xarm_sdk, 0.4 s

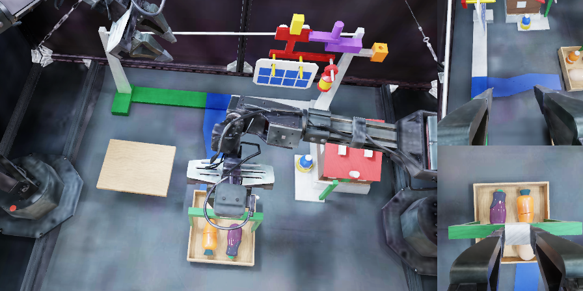R -43 13 183, -46 1 -89, -1 100 2, 22. L 229 150 317, 0 -76 -65, -100 -1 1, 41. Camera -230 25 838, 44 2 -90, 9 -100 2
right.set_servo_cartesian([-42.9, 12.5, 183.0, 179.0, -27.6, -178.7])
right.set_gripper_position(294)
left.set_servo_cartesian([229.4, 150.1, 317.1, 178.7, -49.5, -88.6])
left.set_gripper_position(551)

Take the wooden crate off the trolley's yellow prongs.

right.set_servo_cartesian([-47.4, 12.2, 173.6, 179.2, -29.4, -178.3])
right.set_gripper_position(545)
left.set_servo_cartesian([229.3, 149.9, 316.9, 178.8, -49.5, -88.7])
left.set_gripper_position(554)
